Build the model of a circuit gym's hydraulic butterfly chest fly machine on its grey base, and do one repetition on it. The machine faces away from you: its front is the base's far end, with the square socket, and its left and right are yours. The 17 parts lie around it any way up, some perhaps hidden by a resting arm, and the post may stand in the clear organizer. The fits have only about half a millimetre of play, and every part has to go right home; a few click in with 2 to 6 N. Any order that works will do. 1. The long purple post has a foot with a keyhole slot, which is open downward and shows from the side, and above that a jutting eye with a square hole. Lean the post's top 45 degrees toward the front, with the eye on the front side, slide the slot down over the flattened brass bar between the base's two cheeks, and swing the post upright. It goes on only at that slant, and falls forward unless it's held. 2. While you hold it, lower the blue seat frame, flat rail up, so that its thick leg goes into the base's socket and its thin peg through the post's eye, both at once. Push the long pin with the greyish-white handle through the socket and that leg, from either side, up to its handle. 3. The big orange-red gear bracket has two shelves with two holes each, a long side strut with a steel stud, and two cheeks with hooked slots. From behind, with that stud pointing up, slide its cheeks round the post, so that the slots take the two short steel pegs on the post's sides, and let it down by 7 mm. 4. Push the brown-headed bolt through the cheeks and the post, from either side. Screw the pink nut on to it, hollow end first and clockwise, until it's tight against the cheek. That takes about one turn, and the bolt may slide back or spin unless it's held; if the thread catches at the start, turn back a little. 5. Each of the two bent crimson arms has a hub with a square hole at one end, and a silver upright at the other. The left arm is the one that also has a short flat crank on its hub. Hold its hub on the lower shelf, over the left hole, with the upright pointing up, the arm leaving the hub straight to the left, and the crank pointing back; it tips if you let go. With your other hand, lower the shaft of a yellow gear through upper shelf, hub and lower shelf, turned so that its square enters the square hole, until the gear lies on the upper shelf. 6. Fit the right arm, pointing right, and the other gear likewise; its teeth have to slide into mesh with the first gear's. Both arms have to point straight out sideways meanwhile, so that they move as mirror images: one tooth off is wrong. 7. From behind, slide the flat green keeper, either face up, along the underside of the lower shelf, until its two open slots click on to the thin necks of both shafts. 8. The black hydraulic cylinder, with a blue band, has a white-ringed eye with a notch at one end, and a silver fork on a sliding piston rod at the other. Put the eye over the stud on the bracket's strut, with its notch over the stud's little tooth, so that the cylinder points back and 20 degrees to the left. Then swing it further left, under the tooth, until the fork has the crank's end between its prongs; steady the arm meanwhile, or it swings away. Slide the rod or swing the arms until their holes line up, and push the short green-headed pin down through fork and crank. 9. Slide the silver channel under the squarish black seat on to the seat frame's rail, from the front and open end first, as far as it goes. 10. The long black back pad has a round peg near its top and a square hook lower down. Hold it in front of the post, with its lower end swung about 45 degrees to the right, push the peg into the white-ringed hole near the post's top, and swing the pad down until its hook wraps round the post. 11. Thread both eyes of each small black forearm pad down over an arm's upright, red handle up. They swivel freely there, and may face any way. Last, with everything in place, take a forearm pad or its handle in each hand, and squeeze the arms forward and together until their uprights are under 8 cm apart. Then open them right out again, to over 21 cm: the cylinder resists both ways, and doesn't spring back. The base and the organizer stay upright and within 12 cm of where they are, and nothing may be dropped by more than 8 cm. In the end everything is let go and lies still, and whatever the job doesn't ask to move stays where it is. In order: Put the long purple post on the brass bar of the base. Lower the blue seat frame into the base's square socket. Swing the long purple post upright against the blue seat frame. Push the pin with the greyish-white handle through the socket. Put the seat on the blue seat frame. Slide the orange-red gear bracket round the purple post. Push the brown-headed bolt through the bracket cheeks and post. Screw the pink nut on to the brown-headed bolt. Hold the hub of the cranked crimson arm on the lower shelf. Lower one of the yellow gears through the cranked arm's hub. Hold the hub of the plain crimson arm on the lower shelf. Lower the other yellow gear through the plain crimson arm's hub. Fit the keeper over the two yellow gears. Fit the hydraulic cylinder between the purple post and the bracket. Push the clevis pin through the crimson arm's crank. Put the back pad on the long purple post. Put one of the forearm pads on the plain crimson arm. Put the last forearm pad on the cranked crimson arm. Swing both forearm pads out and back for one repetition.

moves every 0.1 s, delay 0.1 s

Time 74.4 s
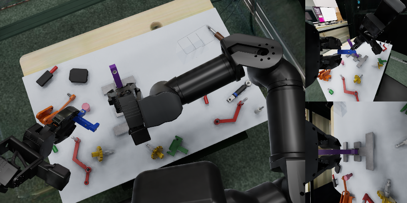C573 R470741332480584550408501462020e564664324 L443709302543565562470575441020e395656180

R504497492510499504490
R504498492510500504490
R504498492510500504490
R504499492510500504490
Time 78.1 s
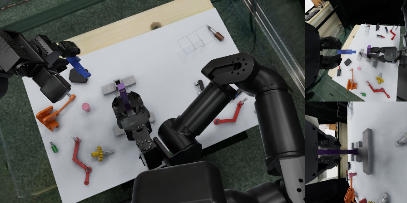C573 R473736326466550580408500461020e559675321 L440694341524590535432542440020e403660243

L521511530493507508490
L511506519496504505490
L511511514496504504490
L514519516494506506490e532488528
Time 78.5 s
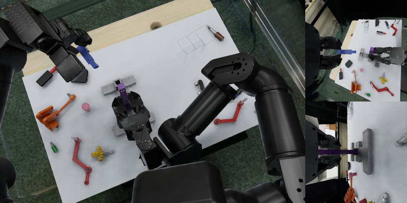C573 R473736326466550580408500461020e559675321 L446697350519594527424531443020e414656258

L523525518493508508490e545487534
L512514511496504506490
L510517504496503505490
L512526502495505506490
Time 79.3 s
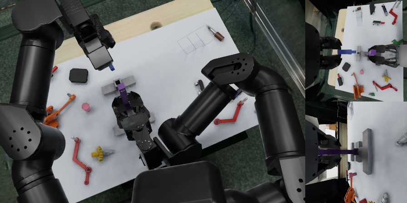C573 R473736326466550580408500461020e559675321 L459714356509599510413513452020e440655275

L511534489494506506490
L508522493497503504490e510507503
L506522490497502503490
L505524487496503503490e495510498
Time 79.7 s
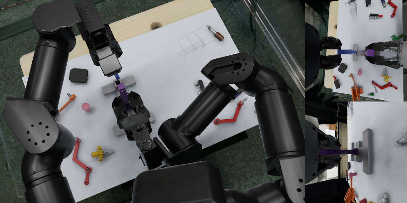C573 R473736326466550580408500461020e559675321 L462724353504600505410505457020e444657276

L506526486496504503490
L505521489497503502490
L502514493
L501511493
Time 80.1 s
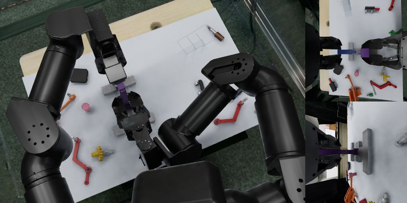C573 R473736326466550580408500461020e559675321 L465733348501600500408501461020e442661275

L502509493
L502509492
L502508494
L501507494
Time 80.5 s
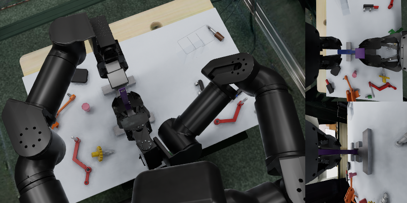C573 R473736326466550580408500461020e559675321 L466736346501600500408501461020e438662274

L501507494
L500507495
L500505496
L500504497
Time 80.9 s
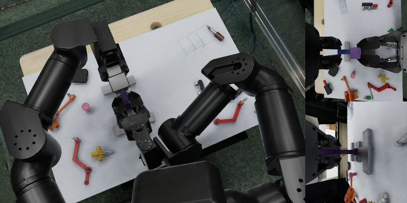C573 R473736326466550580408500461020e559675321 L467738344501600500408501461020e436664272

L500503498
L499503499
L499502499
L499502499
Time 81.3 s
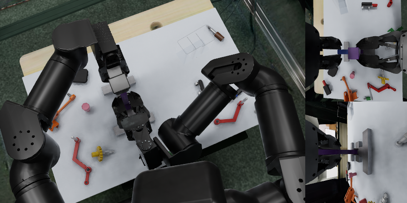C573 R473736326466550580408500461020e559675321 L467739343501600500408501461020e435664272

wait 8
L500503500
L500506500500500501490
L501506500
L501505500
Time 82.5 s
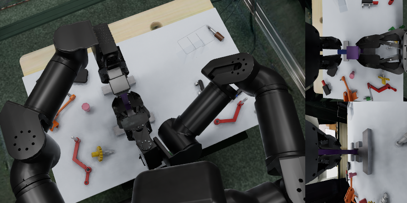C573 R473736326466550580408500461020e559675321 L466740343500600500408500461020e435665272

L501504500
L501505500
L500504500
hold
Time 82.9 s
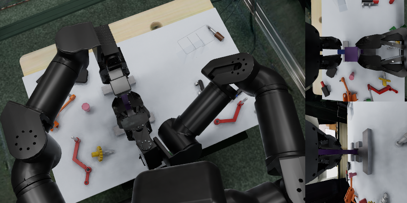C573 R473736326466550580408500461020e559675321 L467742343500600500408500461020e435665272

hold
hold
L500502500
L500504500
L500504500
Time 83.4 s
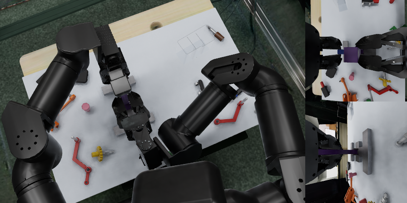C573 R473736326466550580408500461020e559675321 L467743343500600500408500461020e436665272

L500504500
L500502500
hold
hold
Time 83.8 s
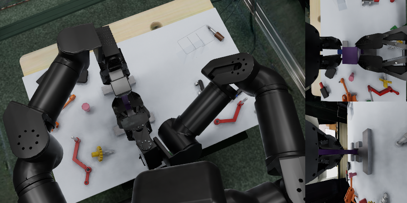C573 R473736326466550580408500461020e559675321 L467744343500600500408500461020e436666272

hold
L500503500
L500506500
L499507499
L499505500
L500504500
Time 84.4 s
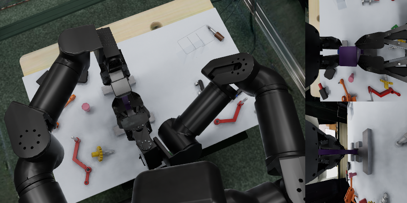C573 R473736326466550580408501461020e559675321 L467746343500600500408500461020e437667272

L500504500
L499503500
L499502500
L500501500
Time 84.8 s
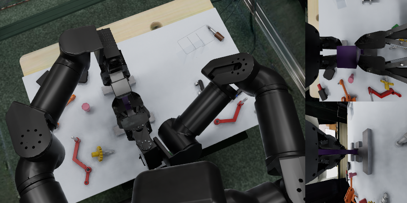C573 R473736326466550580408501461020e559675321 L467747343500600500408500461020e437667272

L500501499
L499501500
L499501500
hold
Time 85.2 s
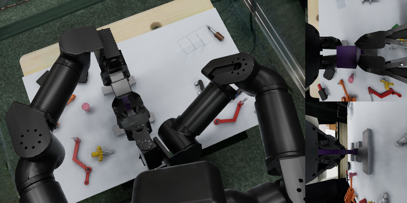C573 R473736326466550580408501461020e559675321 L467747343500600500408500461020e437667272

R500500500500500500514 L500501500500500500514
R500500500500500500511 L500500500500500500511
R499499500500500501509 L500500500500500500509
R496495500 L500498500
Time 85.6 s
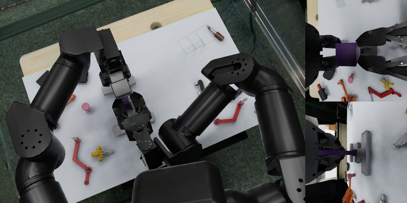C573 R474737326468551580408502461028e559676321 L467747343500600499408500461028e437667272

R497496500 L500498500
R497496501 L500498501
R497496501 L501498502
R496496500 L501498502
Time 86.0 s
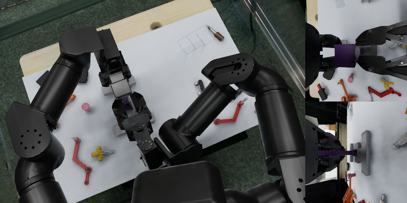C573 R474737326467551580408502461030e559676321 L467747343500600499408500461030e437667272

R496496500 L501498501
R496496500 L500498501
R496496501 L500498501
R496496501 L500498502
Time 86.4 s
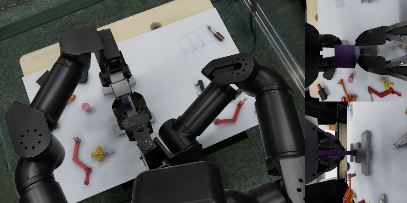C573 R474737326467551580408501461030e559676321 L467747343500600499408500461030e437667272

R497497500 L500498502
R497497500 L501498501
R497497501 L501498501
R498497501 L501498501
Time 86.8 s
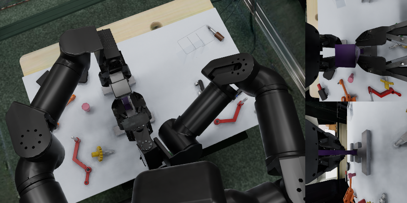C573 R474737326467550580408501461030e559676321 L467747343500600499408500461030e437667272

R498497501 L500498502
R498498501 L500498502
R498498501 L501498501
R498497501 L501498501
R498497501 L501498501
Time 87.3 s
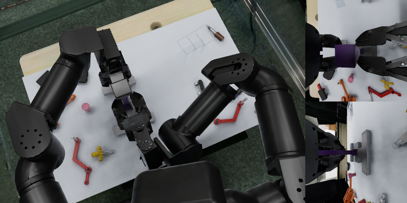C573 R474737326467550580408501461030e559676321 L467747343500600499408500461030e437667272

R498498501 L500498502
R498498500 L500498502
R498497501 L500498501
R498498501 L501498501
R498498501 L501498501
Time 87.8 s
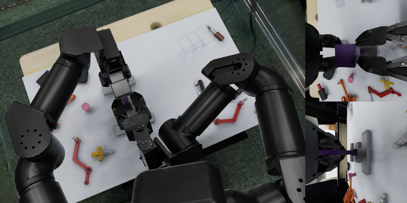C573 R474737326467550580408501461030e559676321 L467747343500600499408499461030e437667272

R498498501 L500498502
R498498501 L500498502
R498498500 L501498501
R498498501 L502498501
R499498501 L501498502
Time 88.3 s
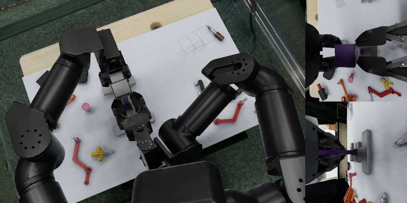C573 R474737326467550580408501461030e559676321 L467747343500600499408500461030e437667272

R499499500 L500498502
L500498501
L501498501
L501498501
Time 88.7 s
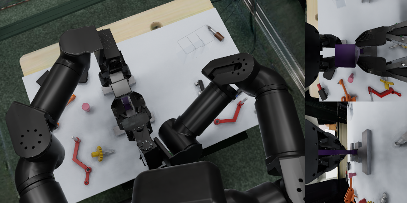C573 R474737326467550580408501461030e559676321 L467747343500600499408499461030e437667272

L501498502
L500498502
L500498501
L501498501
L501498501
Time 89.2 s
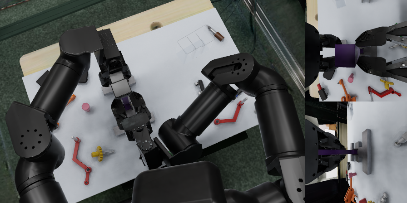C573 R474736326466550580408500461030e559676321 L467747343500600499408499461030e437667272

L500498502
L500498502
L501498502
L501498501
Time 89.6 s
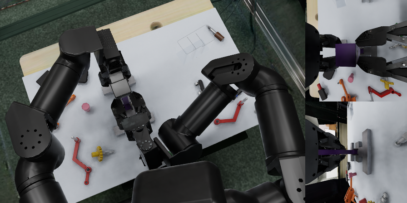C573 R474736326466550580408500461030e559676321 L466747343500600499408499461030e437667272

L501498501
L501498501
L500498502
L500498502
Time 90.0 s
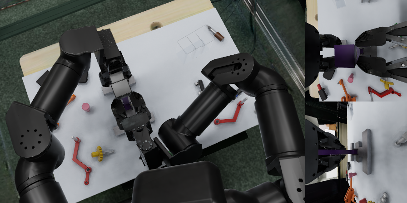C573 R474736326466550580408500461030e559676321 L467747343500600499408500461030e437667272

L501498501
L501498501
L501498502
L500498502
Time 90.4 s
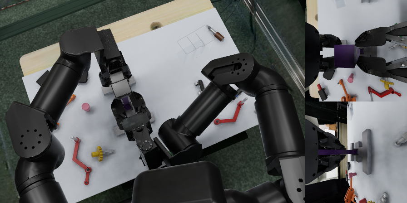C573 R474736326466550580408500461030e559676321 L467747343500600499408499461030e437667272

L501498501
L501498501
L501498501
L500498502
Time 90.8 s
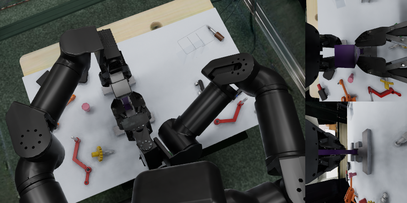C573 R474736326466550580408500461030e559676321 L467747343500600499408500461030e437667272

L500498502
L500498501
L501498501
L501498502
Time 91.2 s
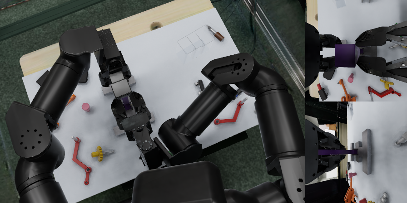C573 R474736326466550580408500461030e559676321 L467747343500600499408499461030e437667272

L500498502
L501498501
L501498501
L501498502
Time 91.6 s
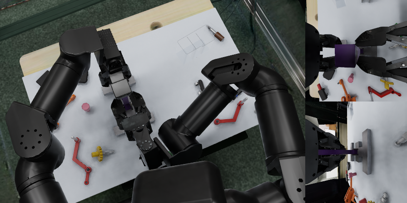C573 R474736326466550580408500461030e559676321 L467747343500600499408499461030e437667272

L500498502
L500498501
L501498501
L501498501
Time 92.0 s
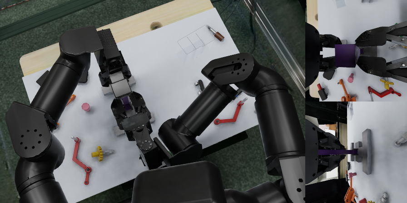C573 R474736326466550580408500461030e559676321 L467747343500600499408499461030e437667272

L501498502
L500498502
L500498502
L501498501
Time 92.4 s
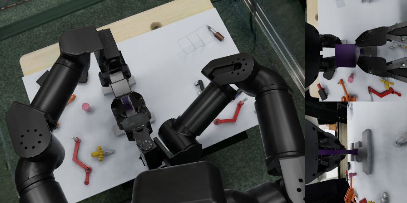C573 R474736326466550580408500461030e559676321 L466747343500600499408499461030e437667272

L501498501
L501498501
L500498502
L500498502
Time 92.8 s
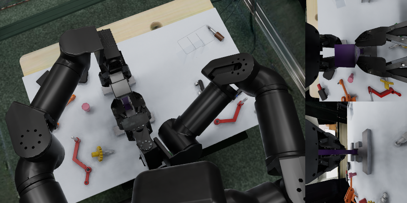C573 R474736326466550580408500461030e559676321 L467747343500600499408499461030e437667272

L501498502
L501498501
L501498501
L501498501
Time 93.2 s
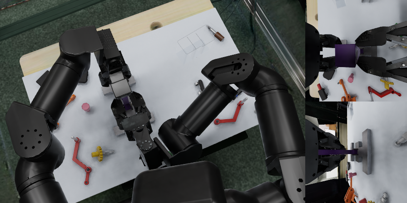C573 R474736326466550580408500461030e559676321 L467747343500600499408499461030e437667272

L501498502
L500498502
R502496495 L501490501
R504492489 L501482501
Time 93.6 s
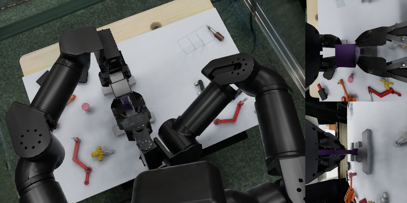C573 R474736325467550580408500461030e559676321 L467747343500600499408499461030e437667272

R504490484 L501477503
R505490484 L501476503
R505490484 L501484503
R507491484e560612441 L501492503
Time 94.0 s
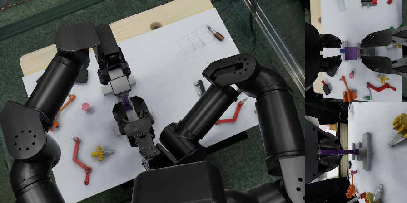C573 R475732320465549580409501460030e562680319 L467740343500600499408499461030e435665272

R521494490498503500512e553583447 L501497502
R536493499497504500512e547536469 L501497502
R539491502498502500509 L500497502
R519492499 L500497502
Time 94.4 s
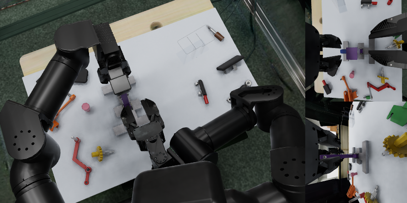C573 R485729318467550580408501462039e582703306 L467739343500600499408499461030e435664272

R520495499494499499500 L501497502
R529495500488500497500 L501497502
R525490503492501499500 L501497502
R524490503492500499500e527483500 L501497502
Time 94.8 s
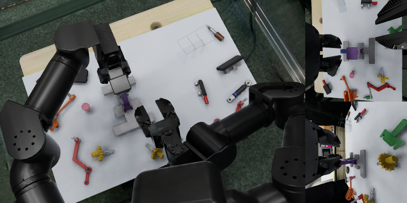C573 R495727318469559574408500462041e593698307 L467739343500600499408499461030e435664272

R531495501487500497500 L501497502
R525492503491501498500 L501497502
R524492503492501499500 L501498501
R530495501488501498500
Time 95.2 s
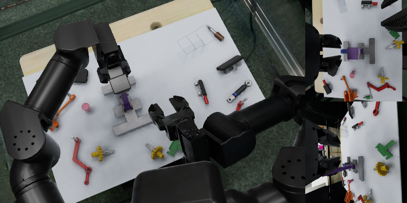C573 R507726318472572564407497463041e605689307 L467739343500600499408500461030e435664272

R528493504491501498500
R527493504492501498500
R532496502489501497500
R529495505491501497500
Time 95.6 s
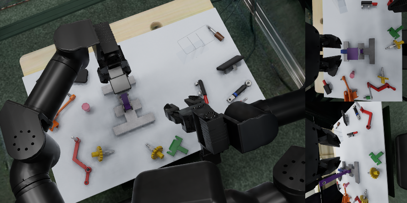C573 R519726318477584550407495465041e619676303 L467739343500600500408500461030e435664272

R530495506491501497500
R534498504489501497500
R531497507491502497500
R531499506491502496500 Le500495501
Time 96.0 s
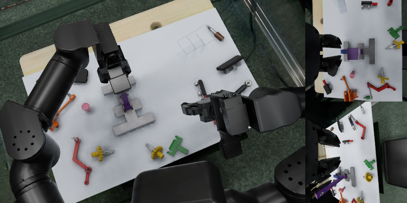C573 R532725318481592535406494467041e630662295 L467739343500600500408500461030e435664272

R534500505489502496500 Le500495501
R531500506491502496500 L498500500
R531501505490502496500 L499501499
R534503502488502496500
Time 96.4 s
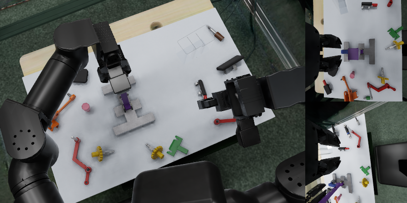C573 R546726319488597521405495469041e635656289 L467738343501600500408500461030e435663272

R531502506490502497500
R530503504490502496500
R534505503488502495500
R530505503489502496500
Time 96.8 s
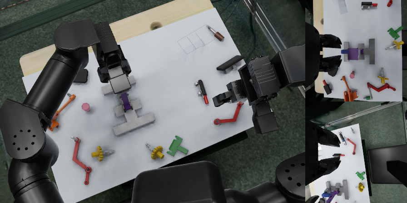C573 R557727320493600507404495472041e637653287 L467738343500600500408500461030e435663272

R530507503489502496500
R533508501487502495500
R527507501490502496500
R526509502491502496500
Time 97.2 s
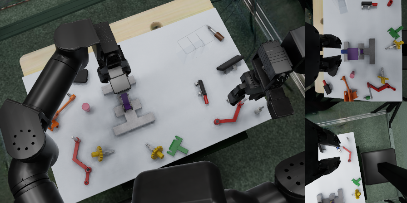C573 R570729320500599489403498474041e636655288 L467738343500600500408500461030e435663272

R529510500489501496500
R527510501491501497500
R522510502496501498500
R518510501
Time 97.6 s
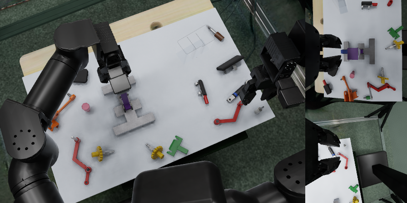C573 R582733321506597476403500476041e635657289 L467738343500600500408500461030e435663272

R515508499
R512506499
R510505500
R508505500
